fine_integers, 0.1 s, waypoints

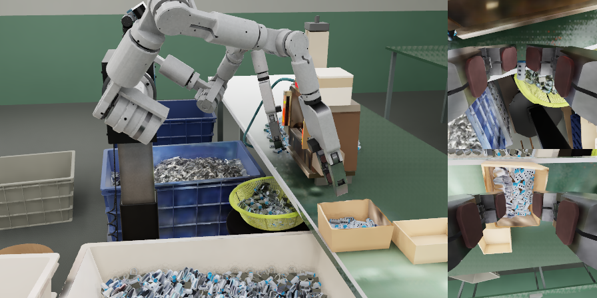R 594 -517 174, 34 8 -94, 0 100 8, 52. L 579 93 80, 22 -18 -96, -27 -96 12, 17. Camera 84 -1769 769, 13 93 -34, 99 -14 0
59353,-51698,17428,133,27937,1148,5201,57904,9261,7959,29416,-3873,3667,1747

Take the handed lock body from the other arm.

59351,-51693,17369,172,27970,1203,5106,58233,8850,8117,29448,-3830,3735,1737
